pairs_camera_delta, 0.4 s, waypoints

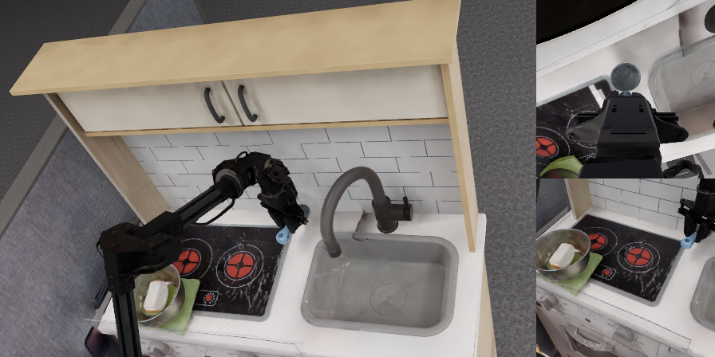R 35 78 1097, 32 64 70, 74 30 -60, 17. Camera 957, -31 -64 -70

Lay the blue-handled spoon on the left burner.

position x=-154 y=+23 z=+35 rotation rx=+0.7 ry=-0.5 rz=-0.2 grip=-17
